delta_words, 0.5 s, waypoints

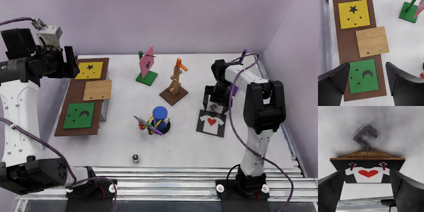R 249 789 482, -1 100 -1, 97 1 -26, 77. L -342 489 483, 8 58 81, 100 -1 -9, 64. Camera 827, -2 84 54, 100 3 0

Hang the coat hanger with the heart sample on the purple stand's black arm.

R left 1 down 12 near 4 tipright 1 open 1 L right 0 tipaway 0 close 1
